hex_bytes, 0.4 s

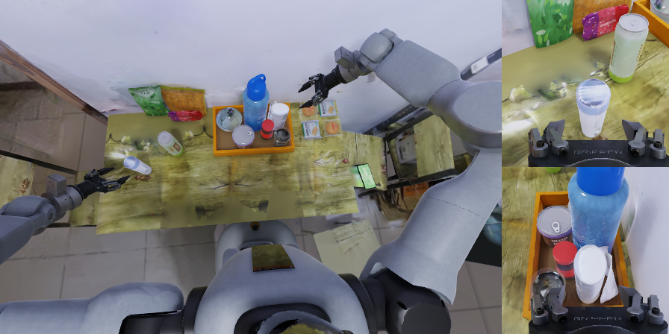R 201 723 471, -58 82 0, -1 0 100, 69. L -511 796 188, 28 76 58, 90 0 -43, 74. Camera 957, 0 97 26, 100 -1 0

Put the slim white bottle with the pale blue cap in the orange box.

8008008008008008005217F8814A5C8007F481D44C
